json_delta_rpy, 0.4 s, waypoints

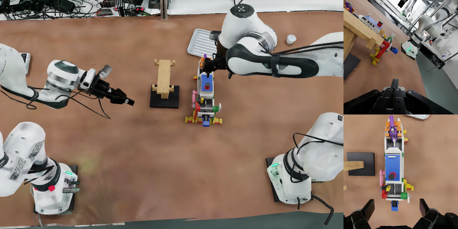R 335 -203 299, 0 5 -100, -6 -100 -5, 87. L 272 168 216, -32 -89 -33, -75 3 67, 0. Camera -271 20 1221, 43 -2 -90, -4 -100 0

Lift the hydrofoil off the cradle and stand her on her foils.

{"right": {"position": {"x": -8.1, "y": -14.1, "z": -3.9}, "rotation": {"roll": -2.4, "pitch": -0.1, "yaw": -1.4}, "grip": 1.00}, "left": {"position": {"x": 0.0, "y": 0.0, "z": 0.1}, "rotation": {"roll": 0.1, "pitch": 0.0, "yaw": -0.1}}}
